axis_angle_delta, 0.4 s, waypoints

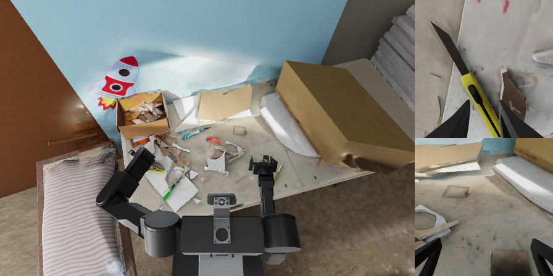R 441 -234 102, 93 -1 -36, 0 -100 1, 99. L 410 395 43, 1 -1 -100, 86 -52 1, 31. Camera -110 25 1355, 47 3 -88, 2 -100 -2

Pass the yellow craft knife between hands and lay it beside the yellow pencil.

right gripper: 9.9
left position: -0.5 0.3 -0.9; rotation: 0.22 0.77 0.60 0.8; gripper: 3.2
